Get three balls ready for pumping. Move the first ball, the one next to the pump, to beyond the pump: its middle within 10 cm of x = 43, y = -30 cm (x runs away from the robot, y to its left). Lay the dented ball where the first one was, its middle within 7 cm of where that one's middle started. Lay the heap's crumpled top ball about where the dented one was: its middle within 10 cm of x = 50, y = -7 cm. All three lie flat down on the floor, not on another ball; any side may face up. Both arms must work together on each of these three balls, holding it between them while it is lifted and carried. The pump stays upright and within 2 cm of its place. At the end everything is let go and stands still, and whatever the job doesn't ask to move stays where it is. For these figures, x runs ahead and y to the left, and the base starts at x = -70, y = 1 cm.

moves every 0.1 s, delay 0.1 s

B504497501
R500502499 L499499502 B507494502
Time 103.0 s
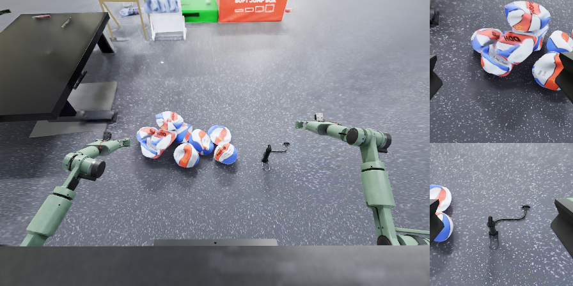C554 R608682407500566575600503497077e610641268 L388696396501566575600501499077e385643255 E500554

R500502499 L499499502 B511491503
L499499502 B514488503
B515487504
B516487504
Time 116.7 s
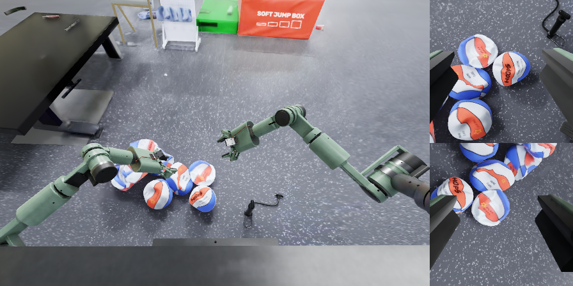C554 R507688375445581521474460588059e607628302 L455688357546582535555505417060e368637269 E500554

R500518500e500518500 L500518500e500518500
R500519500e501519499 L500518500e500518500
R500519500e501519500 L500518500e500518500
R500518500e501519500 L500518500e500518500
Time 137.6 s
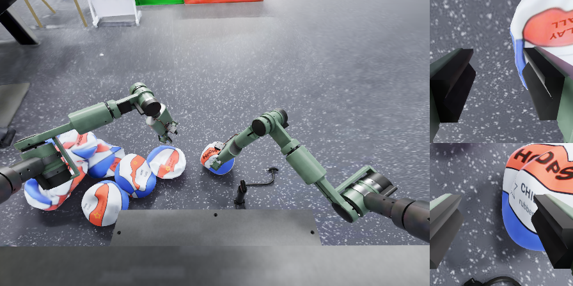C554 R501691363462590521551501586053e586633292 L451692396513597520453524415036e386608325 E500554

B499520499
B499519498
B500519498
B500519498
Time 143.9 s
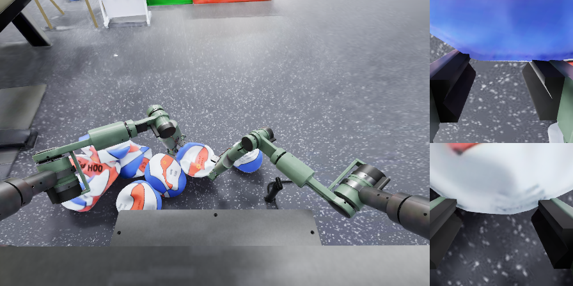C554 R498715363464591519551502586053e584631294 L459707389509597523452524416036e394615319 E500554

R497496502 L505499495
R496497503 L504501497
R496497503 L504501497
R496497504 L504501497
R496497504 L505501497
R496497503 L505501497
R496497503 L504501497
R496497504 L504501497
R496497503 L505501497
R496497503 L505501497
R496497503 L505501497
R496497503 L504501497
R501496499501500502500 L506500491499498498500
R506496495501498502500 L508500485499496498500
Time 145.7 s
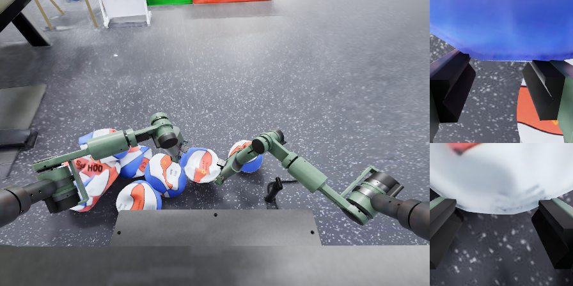C554 R505713355462591515541502591054e594635290 L463705378507597523463524410036e394619314 E500554

R520498480501491501500 L519502459500490499500
R519500479500491501500 L520503459499491499500
R518504479500491501500 L520506459499491499500
R518506480500491501500 L520509460500490499500
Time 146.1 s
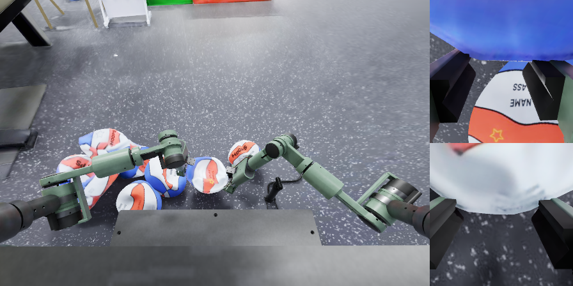C554 R514714346460591509527502596054e604637286 L469706362504597524477524406036e397626306 E500554

R515512482500492501500 L518514465500492499500
R512516485500493502500 L516518470499493499500
R506516491500496502500 L512518480499496499500
R502515496 L509517489
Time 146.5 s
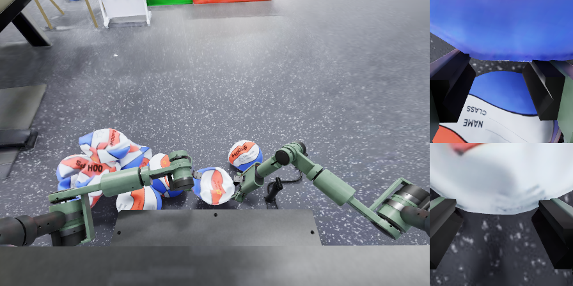C554 R520719338459591504514502599054e611638282 L474712349501597524489524404036e403630297 E500554

R498509500 L506511494e500499503
R496504501 L505506496500499499500e499497506
R504500501 L496502500
R513499499 L489501501
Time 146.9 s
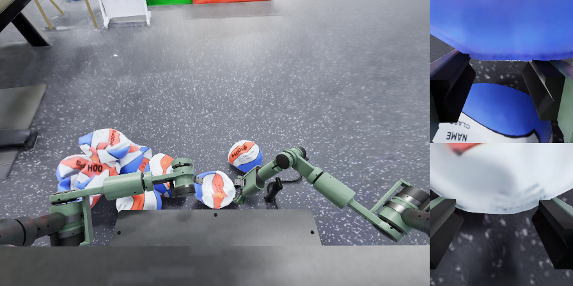C554 R521723338458591504514502599054e612638281 L475716346501597524490524403037e402631297 E500554

R517499498 L486501502
R519500496 L484501503
R512501498 L490500502
R503501499 L497501500
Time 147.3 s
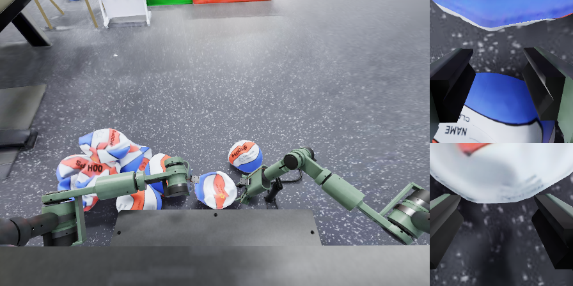C554 R526721338456590505515502599054e617638279 L471716347503597524490524404037e398631297 E500554

hold
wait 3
R501492501 L498495501
R502483501 L496490502
R498470506501500500500 L489480507501501499500
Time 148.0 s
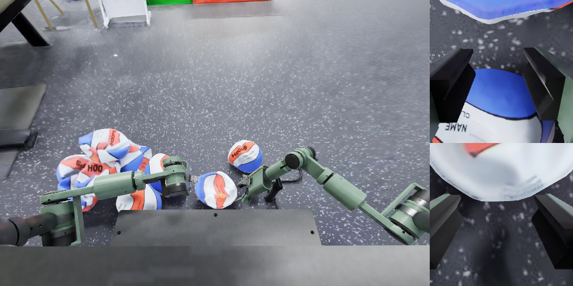C554 R526719337456590504515502599054e618638279 L470714347503597524490524403037e396631297 E500554

R493460511502500500500 L482472513502501498500
R484455519504500501500 L475467521504500496500
R478456523505501501500 L470464526504500495500
R473459526505501501500 L467464529505500494500
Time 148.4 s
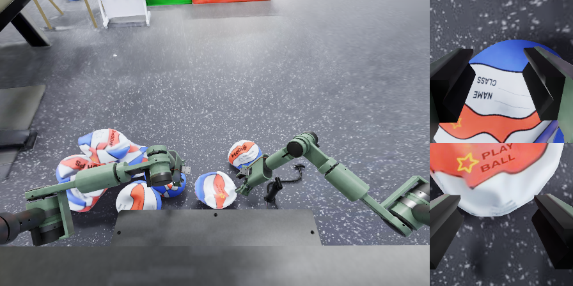C554 R522703343456589508516499599054e617636285 L463702353508596527490528405037e386629300 E500554

R470462527505501501500 L467465529505500494500
R468463528505501501500 L466466530505501494500
R468464528505501501500 L466466531505501494500
R468465528505501501500 L465466531505500494500
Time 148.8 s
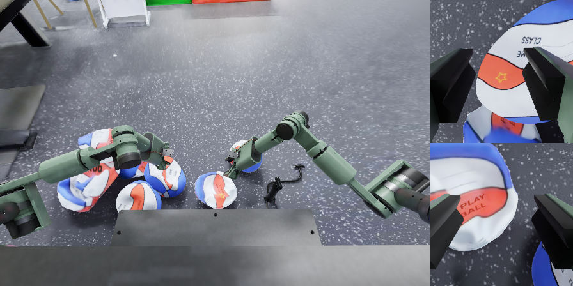C554 R510687354455588515517492598054e607632295 L449687366517592534492536407037e369623301 E500554

R467465528506501501500 L465466531505500494500
R467465528506501501500 L466466530505501494505
R467465528505501501500 L466466530505501494505
R468464528505502501500 L466466530505500494505
